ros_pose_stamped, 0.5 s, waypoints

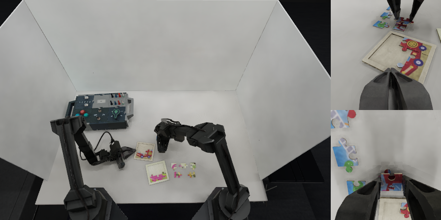R 323 -10 25, -2 -1 -100, -100 4 2, 27. L 298 150 13, 37 -85 -37, -92 -39 0, 0. Camera -109 -4 1018, 56 -2 -83, -2 -100 2
right_pose: {position: {x: 0.3231, y: -0.0101, z: 0.0253}, orientation: {x: 0.692, y: -0.722, z: -0.005, w: 0.012}}
right_gripper: {position: 0.0270}
left_pose: {position: {x: 0.2984, y: 0.1503, z: 0.0133}, orientation: {x: 0.690, y: -0.457, z: 0.469, w: 0.308}}
left_gripper: {position: 0.0000}

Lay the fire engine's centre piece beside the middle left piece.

right_pose: {position: {x: 0.3300, y: -0.0492, z: 0.0249}, orientation: {x: 0.701, y: -0.713, z: -0.005, w: 0.000}}
right_gripper: {position: 0.0204}
left_pose: {position: {x: 0.2933, y: 0.1509, z: 0.0017}, orientation: {x: 0.701, y: -0.459, z: 0.453, w: 0.305}}
